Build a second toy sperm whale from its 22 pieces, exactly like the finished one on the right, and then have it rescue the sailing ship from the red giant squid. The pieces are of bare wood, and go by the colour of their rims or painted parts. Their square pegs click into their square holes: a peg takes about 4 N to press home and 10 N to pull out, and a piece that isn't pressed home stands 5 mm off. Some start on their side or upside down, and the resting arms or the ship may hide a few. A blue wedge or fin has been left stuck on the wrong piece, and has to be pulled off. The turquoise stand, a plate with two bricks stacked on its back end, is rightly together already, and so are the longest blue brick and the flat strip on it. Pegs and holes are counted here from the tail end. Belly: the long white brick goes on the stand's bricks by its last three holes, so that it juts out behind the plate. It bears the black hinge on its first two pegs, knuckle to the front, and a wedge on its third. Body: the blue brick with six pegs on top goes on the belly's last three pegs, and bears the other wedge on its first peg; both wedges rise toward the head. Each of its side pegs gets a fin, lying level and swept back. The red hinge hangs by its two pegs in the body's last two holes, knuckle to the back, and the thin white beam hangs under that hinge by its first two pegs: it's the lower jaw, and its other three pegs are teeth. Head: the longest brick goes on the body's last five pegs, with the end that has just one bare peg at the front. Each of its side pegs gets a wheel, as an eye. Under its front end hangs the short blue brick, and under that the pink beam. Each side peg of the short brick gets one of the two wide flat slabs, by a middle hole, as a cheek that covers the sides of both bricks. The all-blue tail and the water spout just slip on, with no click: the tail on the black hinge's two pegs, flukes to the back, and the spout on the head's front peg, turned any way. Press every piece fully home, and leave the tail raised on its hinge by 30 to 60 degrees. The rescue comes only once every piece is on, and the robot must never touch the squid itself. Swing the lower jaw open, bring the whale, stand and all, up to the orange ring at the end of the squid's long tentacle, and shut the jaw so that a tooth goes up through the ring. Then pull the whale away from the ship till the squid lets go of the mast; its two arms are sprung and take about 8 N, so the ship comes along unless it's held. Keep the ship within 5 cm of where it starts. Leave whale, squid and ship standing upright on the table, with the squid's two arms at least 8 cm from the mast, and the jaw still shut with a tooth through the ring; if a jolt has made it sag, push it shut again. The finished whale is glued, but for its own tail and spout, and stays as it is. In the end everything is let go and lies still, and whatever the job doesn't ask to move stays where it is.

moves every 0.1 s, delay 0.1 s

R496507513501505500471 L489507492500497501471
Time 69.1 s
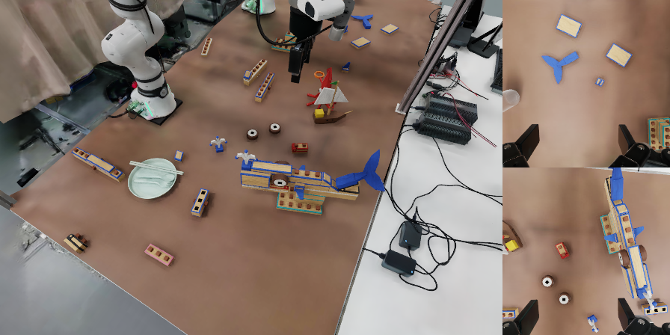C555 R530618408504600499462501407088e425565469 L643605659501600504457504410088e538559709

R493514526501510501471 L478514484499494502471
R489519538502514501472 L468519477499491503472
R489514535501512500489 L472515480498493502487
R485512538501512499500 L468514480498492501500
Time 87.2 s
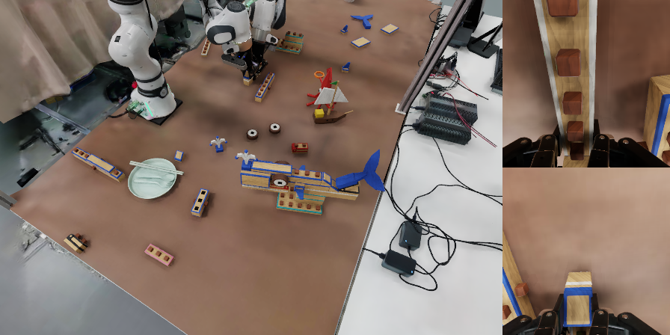C555 R490714536509598516414500551031e421561495 L494722543479591463587500450032e522592653

R501500499500500500469
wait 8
L501507505501500500490
L501514509502500500490
L501520513503500500490
L502527517504500500490
R501496499 L502527517504500500490
R501492499 L501527517504500500490
R501488499 L502527517504500500490
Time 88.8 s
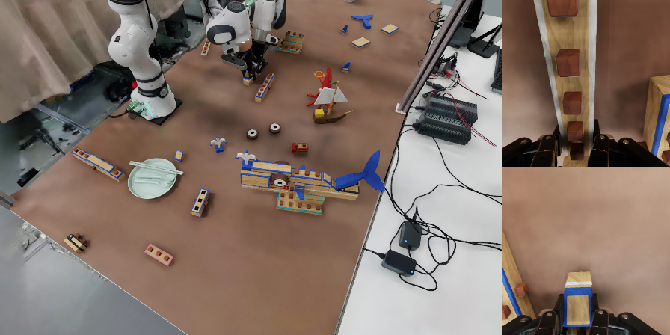C555 R490714536509598516414500551031e421561495 L494722543479591463587500450032e522592653

R501484499 L501527517504500500490
R501481499 L502527517504500500490
R502478499 L503527517504500500490
R503478499 L504527517505499500490
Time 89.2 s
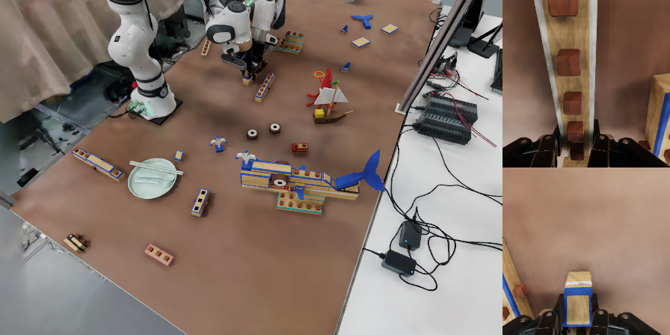C555 R490712536508598517414498551031e417559496 L494722543479591463587500450032e522592653

R503479499 L504527517505500500490
R502484500 L504527517505500500490
R499488501 L504527517505500500490
R498493501 L504527517505500500490
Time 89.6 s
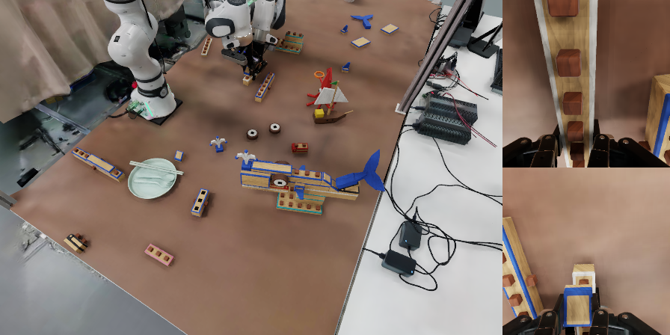C555 R491707536509598516414500552031e413558497 L494722543479591463587500450032e522592653

R498496501 L504527517505500500490
R498499501 L504527517505500500490
R498500501 L504527517505500500490
R498500502 L504527517505500500490
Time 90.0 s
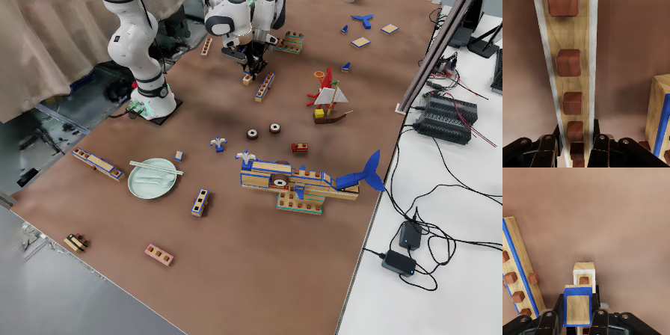C555 R491706536509598516414500551031e411558497 L494722543479591463587500450032e522592653

R498500501 L504527517505500500490
L504527517505500500490
L504527517505500500490
L504527517505500500490
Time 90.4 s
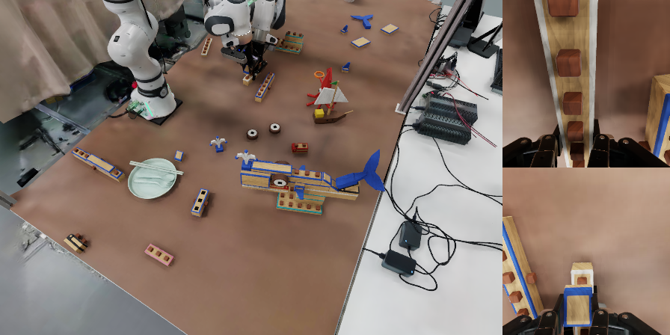C555 R491706536509598516414500551031e410557497 L494722543479591463587500450032e522592653

L504527517505500500490
R501482498500498499490 L502513508502500500490
R501465496500496500490 L500500500500500500490
R501473489500488500490
R502486483500481499490
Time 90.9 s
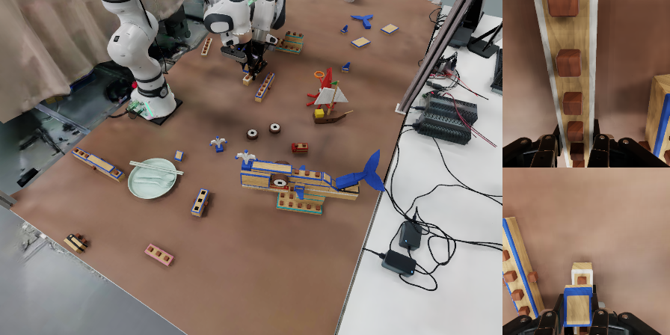C555 R490702535508598517412499547031e407557498 L494722543479591463587500450032e522592653

R503503478500477499490 L500500500500500500520
R503518474500475500490 L500500500500500500520
R502523476501477501490 L503487506500500500520
R503525481502480502490 L507473511500501500514
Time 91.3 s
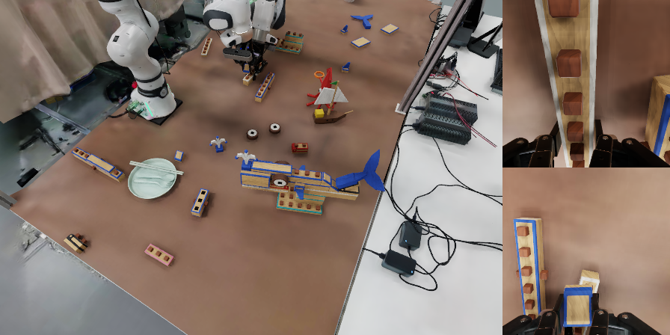C555 R490701527507598516403503523031e403556497 L494722543479591463587500451050e522591654

R504525486502482502490 L509459516
R505521493502487503490 L509459517
R506522494502488502490 L514457525501502499500
R508524494502487502490 L519459531
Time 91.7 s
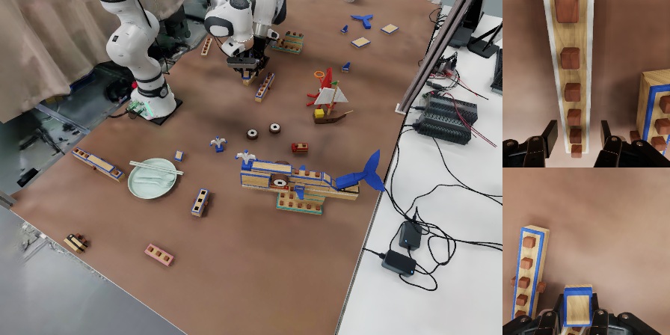C555 R489705522503598517400501506031e408557495 L497713545479590463588500452052e523584659

R510526491501486501490 L523460536502501499500
R511523493501489501490 L518469531
R512529496501494501490 L520471533502502498500
R512534500502497501490 L522473535502502498500
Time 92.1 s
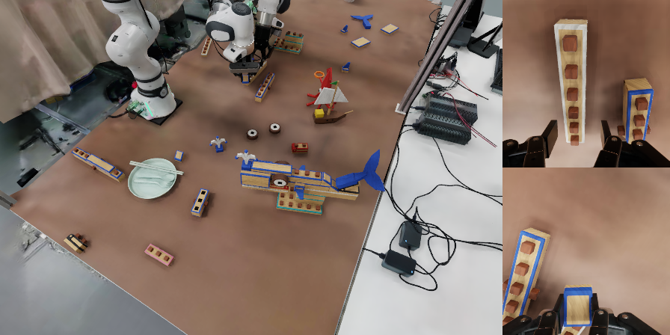C555 R488709519501598517400501497031e413558493 L503705553480591464588500453052e524577666

R512540502 L525472539503501498500
R511536503 L521476533502502498500
R511532503 L523474534502502498500
R511527504 L524473536502501498500
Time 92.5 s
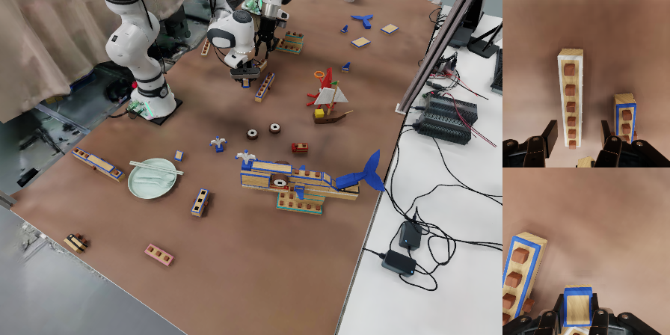C555 R488715519500598518400501496031e418559492 L509701560482592466589501454052e525571673

R511523503 L526472539502501498500
R510520503 L522475533502501498500
R510519503 L523474534502502498500
R509519503 L524473535502502497500
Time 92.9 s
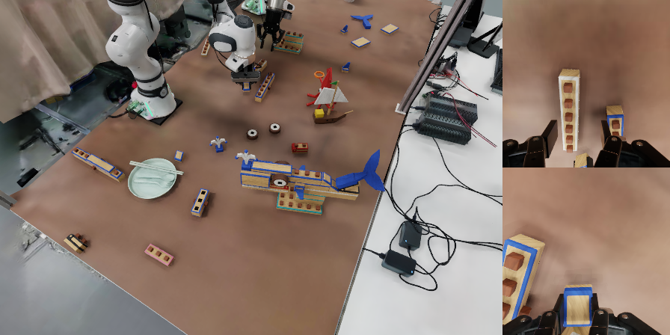C555 R489718519500598519400500496031e422561490 L516696568482593468589502455052e524566681

R509520504 L527472538502501497500
R509519504 L522476532502501497500
R509518504 L523475534502501497500
R509516504 L524474535502501497500
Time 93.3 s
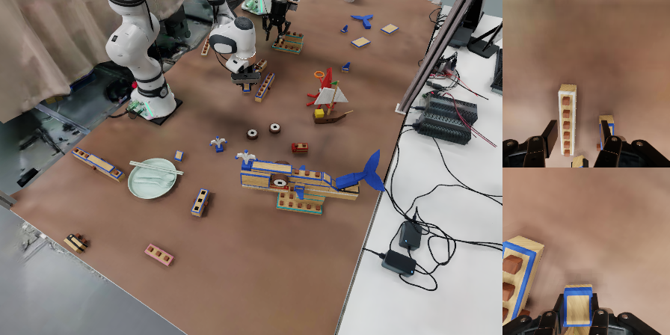C555 R489720519500598519400500496031e424562490 L523689577484594471590502457052e522561691

R508515504 L526474536502501497500
R508514504 L523477532501502497500
R508514504 L522478530501502497500
R506513505 L520481527501502497500
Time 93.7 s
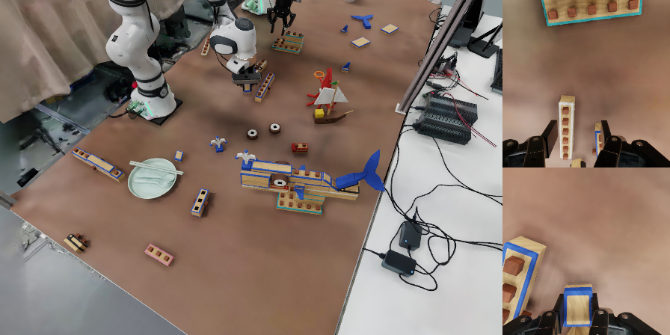C555 R491720519501598518400501495031e426563489 L528685584485595473590502457052e520559697

R503512505 L518483524501501498500
R500509504 L516484522
R498505502 L514486519501502498500
R500500500500500500490 L500500500500500500500
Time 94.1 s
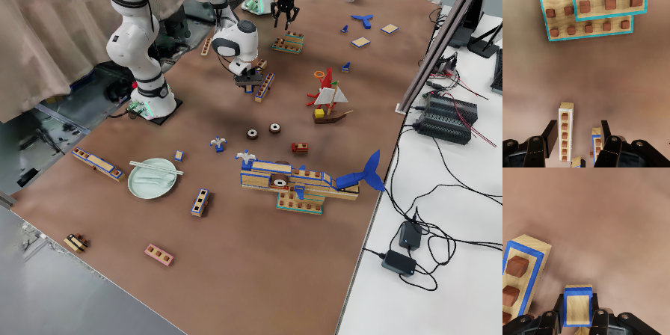C555 R492722519500598519400501495031e428564489 L532682589485595474591503458052e518557702

L500500500
R500499500 L499501499
R499498500
R499497500
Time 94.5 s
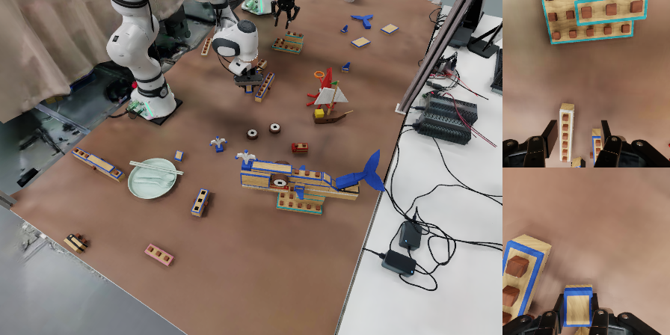C555 R492722519500598519400501495031e428564489 L532681589484595474591503459052e517557703

R498496499
R498496499
R497495499
R497494499 L502501499
R497493499 L502501499
R496492499 L503500499
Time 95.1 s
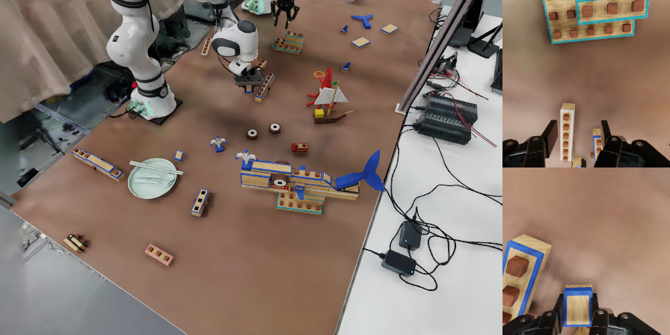C555 R492722519500598519400501495031e428564489 L532681589485595474591503458052e517557703

R496492499 L502501499
R496492499
R496492499
R496492499
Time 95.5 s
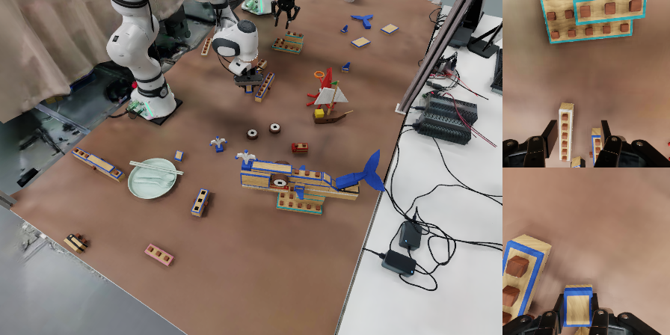C555 R492722519500598519400501495031e428564489 L532682589485595473591503458052e517557703

R496492499
R496492499
R496492499
R496492498
R496492499
R496492499500500500520
R496492498500500500520
R496492498500500500520
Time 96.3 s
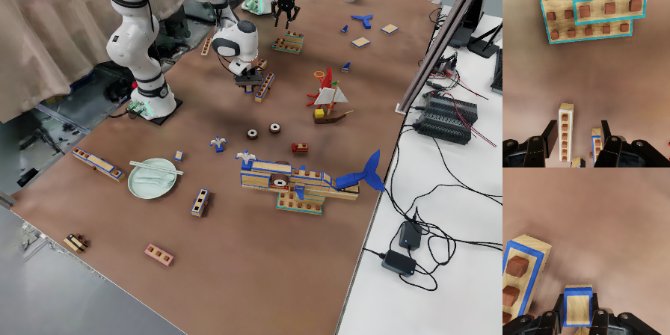C555 R492722519500598519400501495044e428564489 L532682589485595473591503458052e517557703

R496492499500500500514
R496492499
R496493498
R496494497
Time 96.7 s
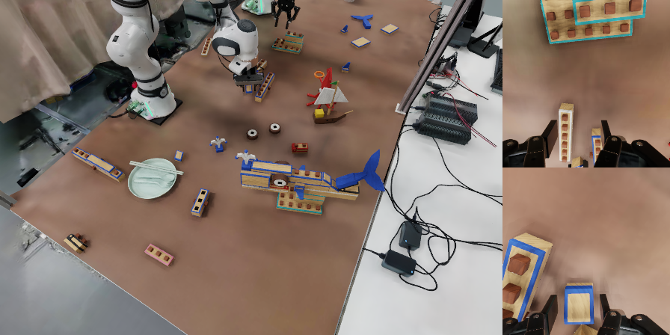C555 R492721520500598519400501495051e427563489 L532682589485595473591503458052e517557703

R495497496
R495499497
R496501498
R498502500
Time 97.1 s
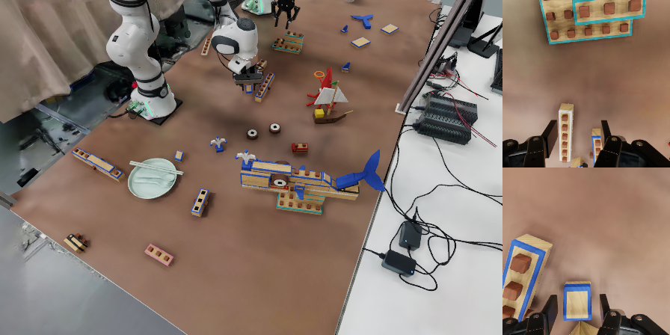C555 R491720519500598519400501495051e425562490 L532682589485595473591502458052e517557703

R500478496
R501454492
R500436479499502500500
R500425468498504499500
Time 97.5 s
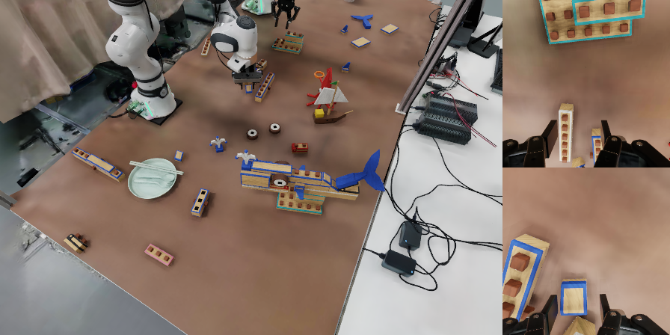C555 R490713517498598520400499495051e417560491 L532682589485595473591502458052e517557703

R498425456496506499500
R494431448496508499500
R492439442495509499500
R493445439496510500500
